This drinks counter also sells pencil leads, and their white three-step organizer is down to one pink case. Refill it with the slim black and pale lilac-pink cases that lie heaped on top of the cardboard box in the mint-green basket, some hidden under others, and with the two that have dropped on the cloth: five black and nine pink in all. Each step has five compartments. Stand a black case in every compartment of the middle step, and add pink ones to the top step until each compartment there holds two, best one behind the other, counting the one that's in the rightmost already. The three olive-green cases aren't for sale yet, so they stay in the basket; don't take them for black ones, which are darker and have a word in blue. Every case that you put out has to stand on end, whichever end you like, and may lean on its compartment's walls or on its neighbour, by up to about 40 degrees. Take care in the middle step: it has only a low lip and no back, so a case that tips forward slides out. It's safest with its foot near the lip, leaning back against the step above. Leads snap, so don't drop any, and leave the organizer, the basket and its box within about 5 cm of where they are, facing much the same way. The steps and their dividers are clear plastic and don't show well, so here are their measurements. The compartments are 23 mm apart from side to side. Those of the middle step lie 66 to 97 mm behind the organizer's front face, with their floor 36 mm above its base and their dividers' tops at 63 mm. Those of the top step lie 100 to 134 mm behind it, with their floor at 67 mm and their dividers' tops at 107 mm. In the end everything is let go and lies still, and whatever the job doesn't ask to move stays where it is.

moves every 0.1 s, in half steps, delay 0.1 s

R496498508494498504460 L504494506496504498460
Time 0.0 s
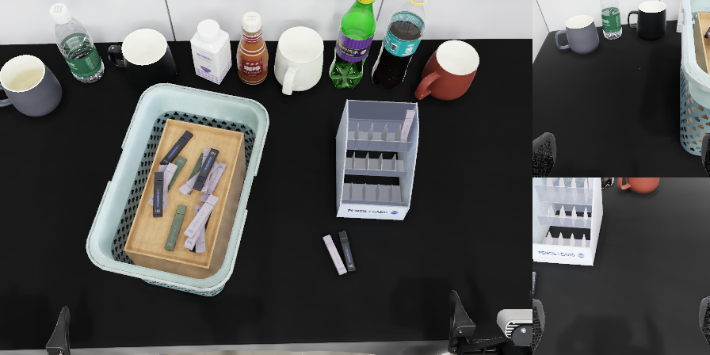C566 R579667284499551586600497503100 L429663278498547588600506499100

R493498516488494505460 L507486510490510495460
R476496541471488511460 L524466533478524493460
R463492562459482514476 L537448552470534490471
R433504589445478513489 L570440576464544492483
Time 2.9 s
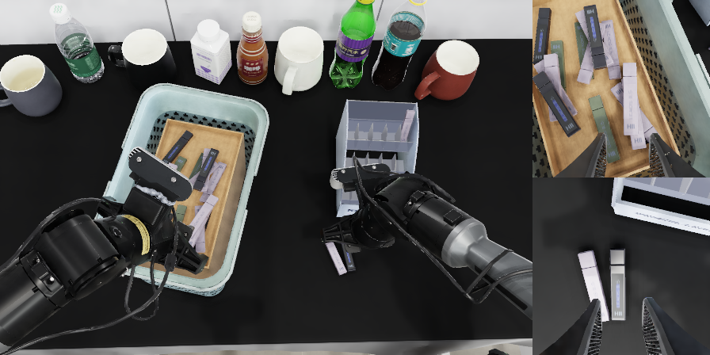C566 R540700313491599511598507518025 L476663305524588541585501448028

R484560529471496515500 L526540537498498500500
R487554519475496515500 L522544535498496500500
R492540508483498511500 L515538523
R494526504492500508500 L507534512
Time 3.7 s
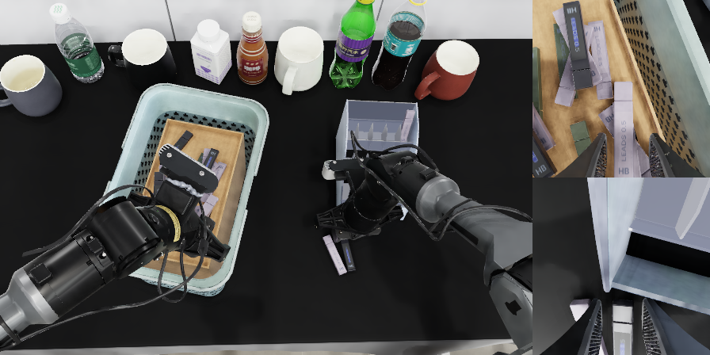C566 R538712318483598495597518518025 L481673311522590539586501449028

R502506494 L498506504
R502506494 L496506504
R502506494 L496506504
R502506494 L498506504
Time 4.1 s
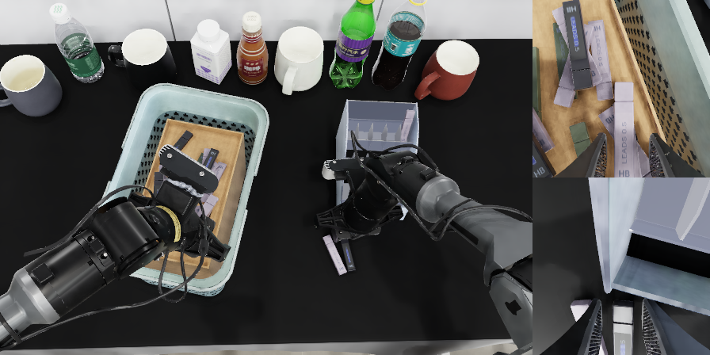C566 R538712318482598495597518518025 L481673311522589539586501449028

R502506494
R502506494
R502506494
R502506494
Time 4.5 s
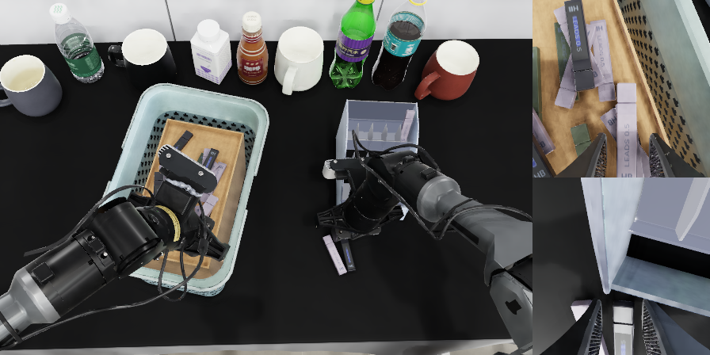C566 R538712319482598495597519517025 L481674311522589539586501449028

R502504494 L500498500
R502502494 L500496500
R502502492498500500485 L500496500500502500481
R502502492498500500485 L500496500500502500481
R502502494498500500492 L500496500500500500490
R502500494 L500496498
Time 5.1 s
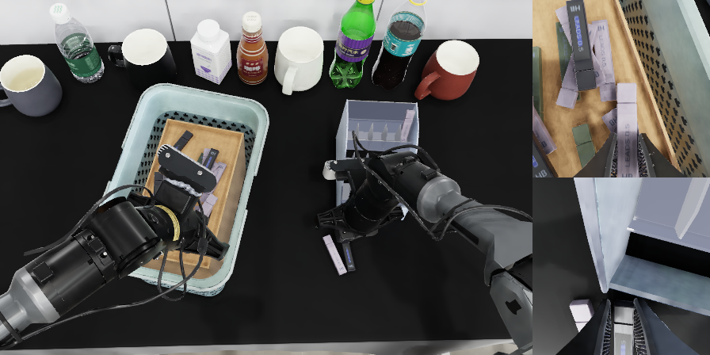C566 R538713318482598494597519517013 L480674311522589539586501450012

R502500496 L502496498
R500500496 L500496498
R500500496500500500505 L500496500500502500505
R502500496
R502488494 L500488498
R502476494504500502500 L500478498
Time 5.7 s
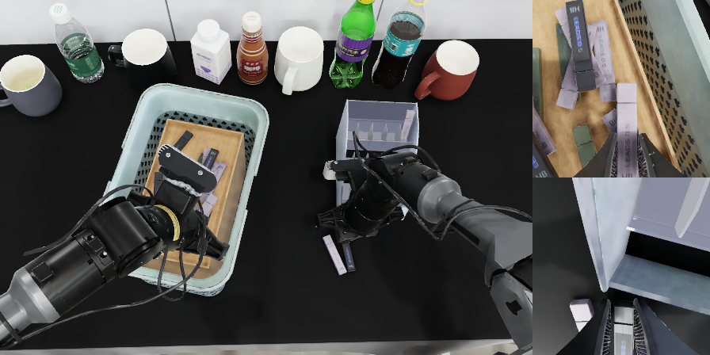C566 R538713318482598494597519517013 L481674312522589540586502449012

R508462494525502511500 L502468502512506503500
R514452497547504520500 L506460506522512505500
R517440517571508528500 L521448523540520510500
R516430541585510528500 L534436540552526511500
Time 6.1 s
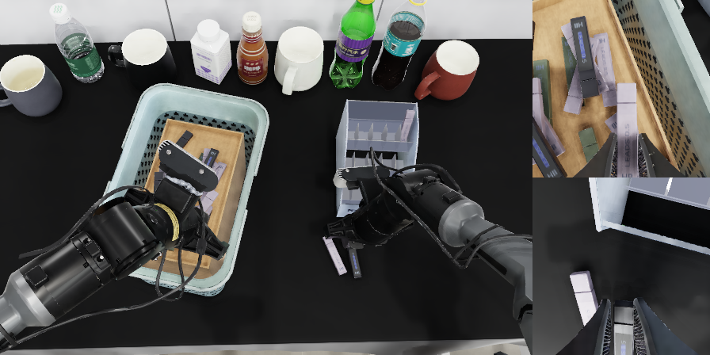C566 R540709315478597503596521518013 L481670312522588542585505447012

R519414565593514525500 L557432561560532511500
R522402577595516523500 L574432574563534511500
R527390590595520517500 L588440581563534511500
R533380594595522513500 L594446583563536513500
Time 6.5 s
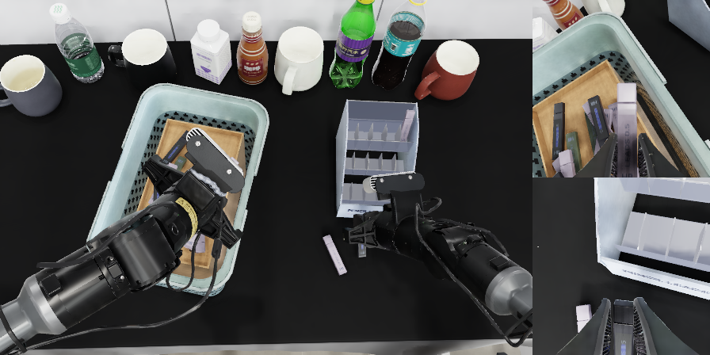C566 R543699321467582547594525523013 L487661320524574563574528439012

R537376598594528505500 L592452575561534511500
R541374600594532497500 L587456563558534511500
R537398592583534486500 L572464544548528508500
R528424582569530482500 L559472529540524506500
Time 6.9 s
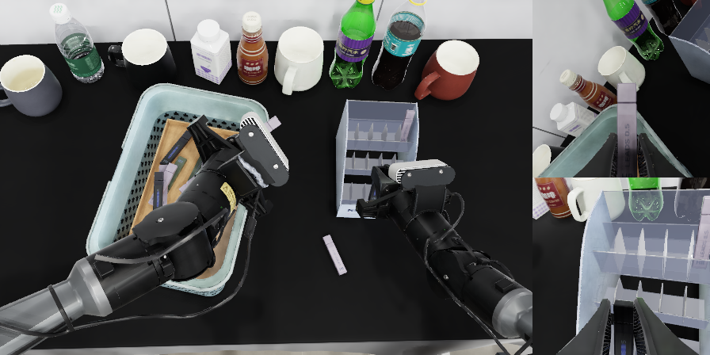C566 R550681338476542587597515519013 L501653335532550580557558441012

R513462561545520484500 L541480514528518503500
R506486544524510493500 L530488506520514501500
R497490528512502499500 L518500499510508501500
R489486517508498502500 L510510497
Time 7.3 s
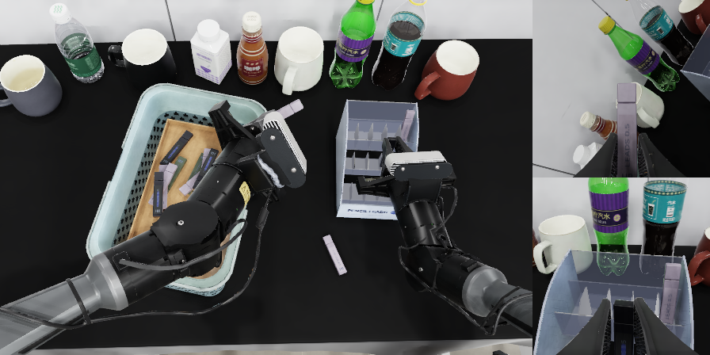C566 R554678346489525596599502511013 L507648338539537585551568447012

R491480514508498502500 L508512494
R493478512508500504500 L508512494
R493478512508500504500 L508512494
R493478512508500502500 L506512494
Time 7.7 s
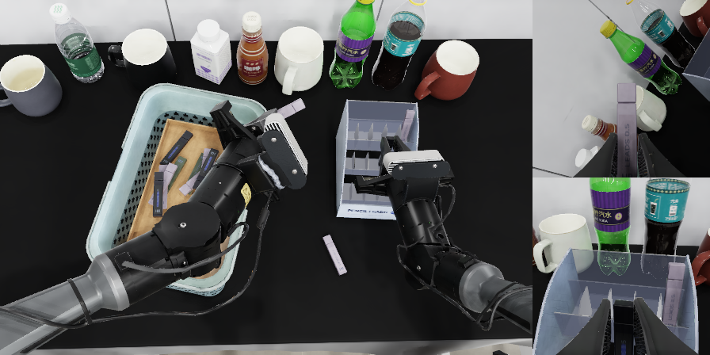C566 R553678347489524596599502511013 L508649338539536585550569448012

R494482508508500502500 L504508496
R496490504 L502502498
R496496502
hold
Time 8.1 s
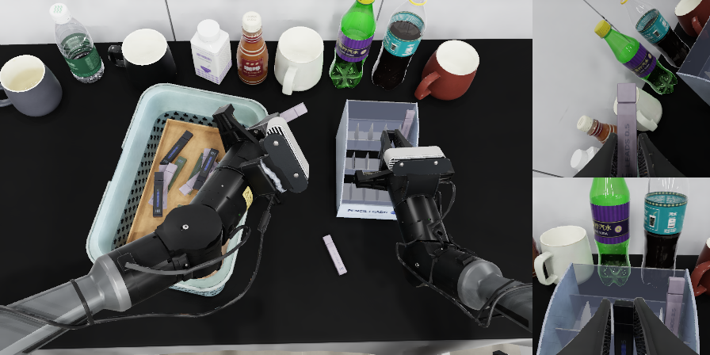C566 R553676348489521597599503511013 L508650338540536584550569447012

hold
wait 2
R494500496
R490500491502500498500
R492500492
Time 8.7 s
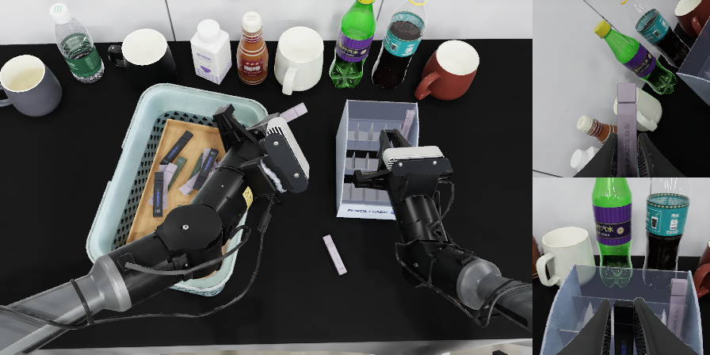C566 R552676348488520597599503511013 L508650338540536584550569447012

R500502494
R504506496
R506508496
R506508496
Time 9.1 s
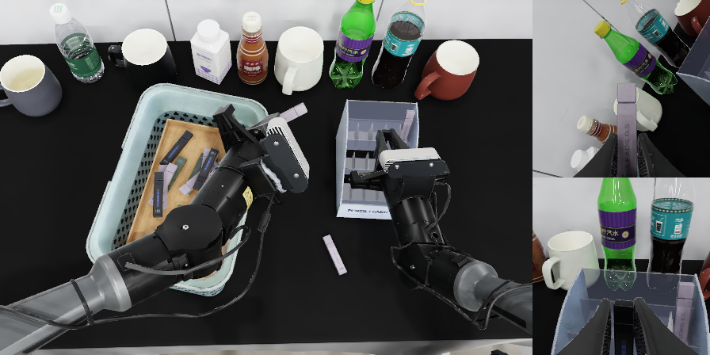C566 R551675348488519598599503511013 L508650338540536584550569447012

R504506496
R504506498
hold
hold
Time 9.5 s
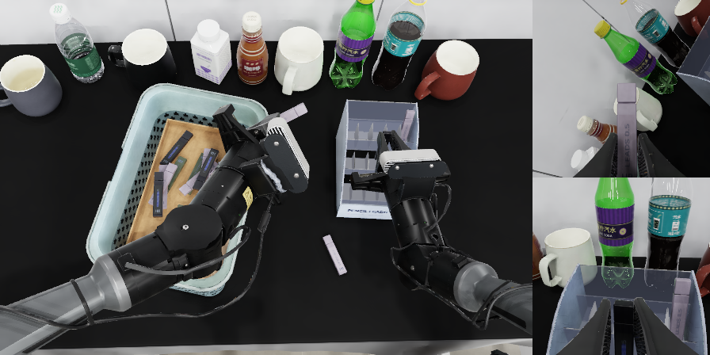C566 R552676347489520597599503511013 L508650338540536584549569447012

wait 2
R498510500
R498522500502498502500
R498534500
R496538500
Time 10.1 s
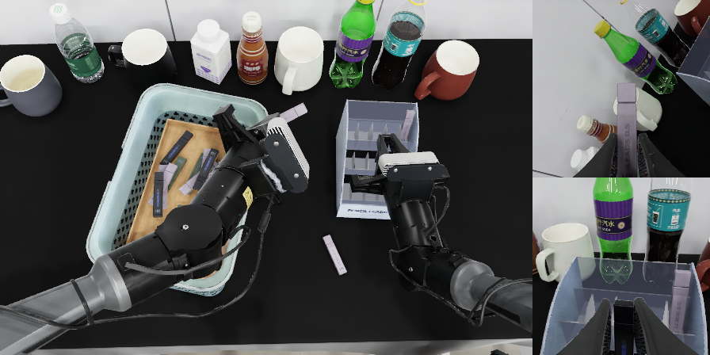C566 R552679347489520597599502511013 L508650338540536584549569447012

R496538500
R498536500
R500522500
R500508502
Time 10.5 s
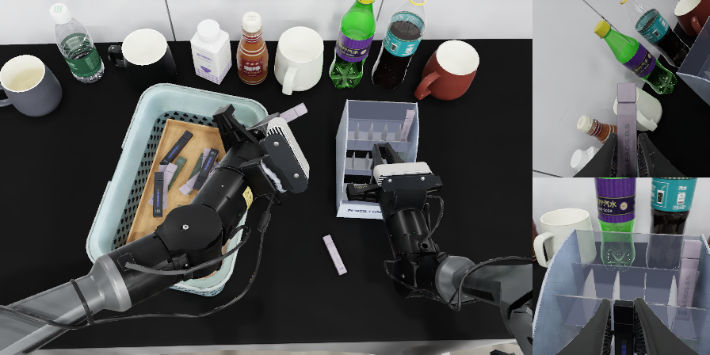C566 R551685347488520597599502511013 L508650338540536584549569447012

hold
hold
hold
hold
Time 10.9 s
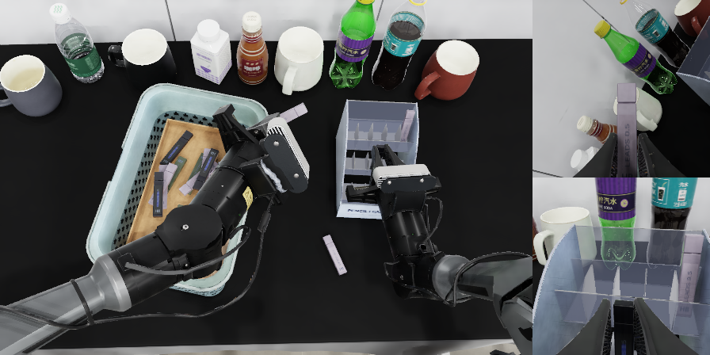C566 R551686347488519597599502512013 L508650338540536584550569447012

R500498500500500500514
R500498500500500500507
hold
R500496500
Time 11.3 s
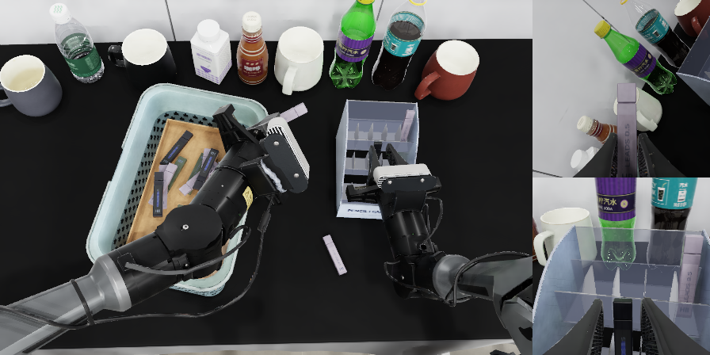C566 R551686347488519597599503512021 L508650338540536584550569447012

R500482502
R500468506
R488462493487492513500
R481462481475484527500
